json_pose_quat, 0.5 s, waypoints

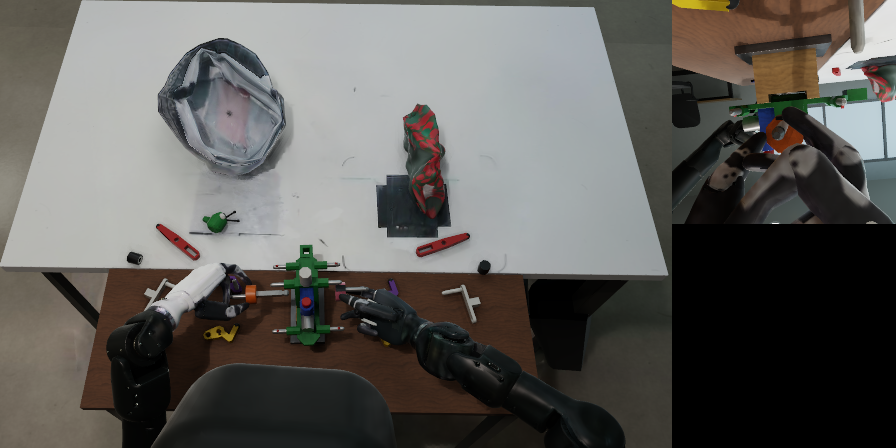R 447 -36 101, 52 75 41, 65 -5 -76, 31, tips -75 87 152, -81 138 161, -83 101 130, -110 121 131, -96 103 84. L 434 131 106, 3 -96 -28, 100 0 10, 31, tips 65 96 155, 69 148 160, 74 111 130, 101 133 132, 88 112 84. Camera 28 -40 1102, 49 2 -87, 5 -100 1
{"right": {"position": [0.447, -0.036, 0.101], "rotation": [0.690, -0.545, 0.004, -0.476], "gripper": 0.031, "thumb": [-0.075, 0.087, 0.152], "index": [-0.081, 0.138, 0.161], "middle": [-0.083, 0.101, 0.130], "ring": [-0.110, 0.121, 0.131], "little": [-0.096, 0.103, 0.084]}, "left": {"position": [0.434, 0.131, 0.106], "rotation": [0.452, 0.586, 0.545, -0.395], "gripper": 0.031, "thumb": [0.065, 0.096, 0.155], "index": [0.069, 0.148, 0.160], "middle": [0.074, 0.111, 0.130], "ring": [0.101, 0.133, 0.132], "little": [0.088, 0.112, 0.084]}}

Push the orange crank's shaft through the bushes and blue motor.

{"right": {"position": [0.446, -0.021, 0.101], "rotation": [0.690, -0.544, 0.002, -0.478], "gripper": 0.000}, "left": {"gripper": 0.000, "thumb": [0.065, 0.095, 0.155]}}
